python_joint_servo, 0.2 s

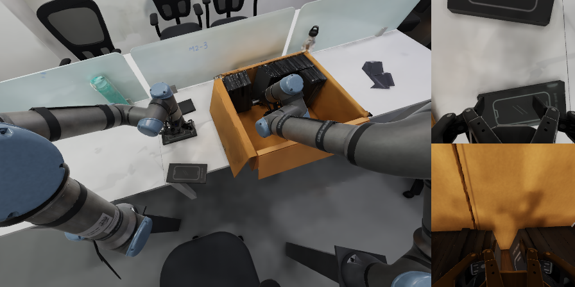R joints -50 -134 -88 -15 90 189, 712 -53 54, 42 35 -84, -53 84 9, 46. L joints -94 -102 -123 -45 90 160, 456 312 50, 0 0 -100, -28 96 0, 88. Camera 71 -2 761, 44 16 -88, 18 -98 -9
right.servo_j([-0.878, -2.337, -1.535, -0.261, 1.574, 3.302])
right.gripper.move(0.046)
left.servo_j([-1.633, -1.784, -2.145, -0.783, 1.574, 2.784])
left.gripper.move(0.088)

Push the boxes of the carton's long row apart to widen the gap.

right.servo_j([-0.878, -2.337, -1.535, -0.261, 1.573, 3.302])
right.gripper.move(0.007)
left.servo_j([-1.527, -1.907, -1.972, -0.831, 1.567, 2.759])
